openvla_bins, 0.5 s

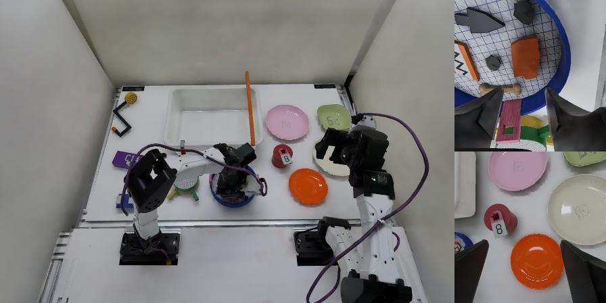R 340 -15 847, -5 -49 87, 98 13 13, 87. L -2 142 980, 17 55 82, -22 83 -51, 51. Camera 959, 0 -52 -85

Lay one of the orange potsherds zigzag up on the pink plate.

128 128 128 128 128 128 255 128 129 128 128 128 128 148
